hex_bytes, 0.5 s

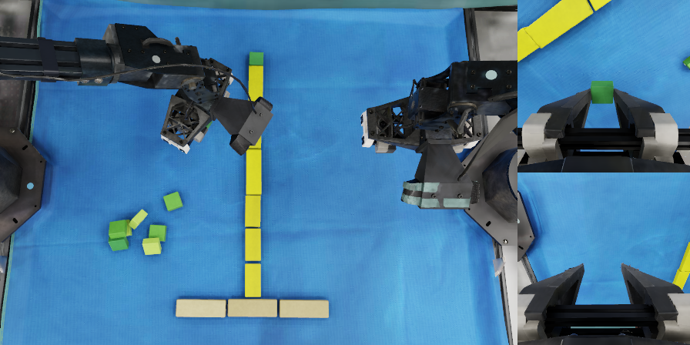R 229 636 198, 1 100 0, -100 1 1, 47. L -86 741 269, -2 100 0, -50 -1 -87, 26. Camera 801, 2 97 23, 100 -2 0

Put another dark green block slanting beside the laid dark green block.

8008008008008008004A776B4A18167FD8054E3CD6
